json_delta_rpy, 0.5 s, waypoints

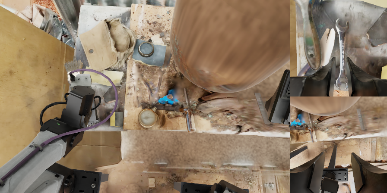R 222 -281 317, 63 -1 -78, -1 -100 0, 49. L 237 203 18, 62 11 -78, 16 -99 -1, 20. Camera 55 1 778, 32 2 -95, 11 -99 1

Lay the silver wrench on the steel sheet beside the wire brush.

{"right": {"position": {"x": 0.1, "y": 0.1, "z": -0.1}, "rotation": {"roll": 0.0, "pitch": 0.0, "yaw": 0.1}}, "left": {"position": {"x": 10.6, "y": -7.5, "z": 46.1}, "rotation": {"roll": -0.7, "pitch": -2.6, "yaw": -0.9}, "grip": 0.22}}
